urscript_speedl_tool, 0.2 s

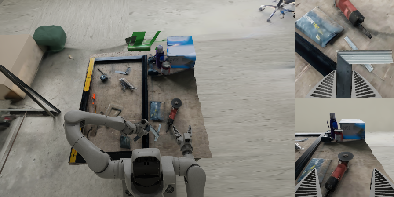R 240 1205 462, 0 37 93, 100 0 0, 119. L -39 1303 467, 34 90 29, 61 2 -79, 32. Camera 1417, -2 86 51, 100 2 0

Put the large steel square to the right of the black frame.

speedl(in_tool([0.000, 0.000, 0.000, 0.00, 0.00, 0.00]), a=5) # right
rq_move(2) # right
speedl(in_tool([0.111, 0.234, 0.060, -0.01, 0.06, 0.01]), a=5) # left
rq_move(255) # left
